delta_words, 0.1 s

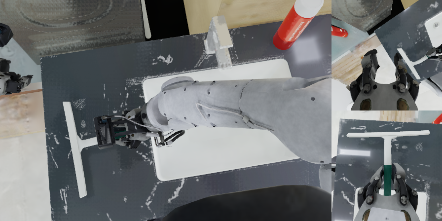R -129 862 176, -68 72 -14, -23 -2 97, 22. L -340 729 289, 18 86 47, 94 -1 -35, 44. Camera 928, 0 96 27, 100 0 0

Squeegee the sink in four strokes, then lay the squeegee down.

R left 13 down 18 near 10 tipnear 1 cw 2 tipleft 2 close 22 L right 0 open 1
